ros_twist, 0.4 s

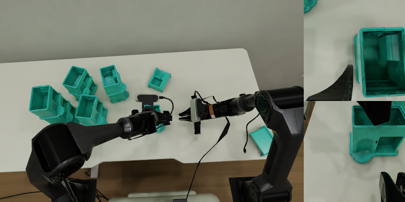R 287 -94 80, 2 85 -52, 100 -1 1, 12. L 283 34 112, 41 -5 -91, -4 -100 4, 92. Camera 25 8 852, 40 3 -91, -1 -100 -4

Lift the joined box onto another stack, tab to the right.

right_twist: {linear: {x: 0.000, y: 0.003, z: 0.002}, angular: {x: 0.00, y: 0.00, z: 0.00}}
right_gripper: {position: 0.012}
left_twist: {linear: {x: 0.012, y: -0.028, z: -0.001}, angular: {x: 0.02, y: -0.12, z: 0.00}}
left_gripper: {position: 0.094}
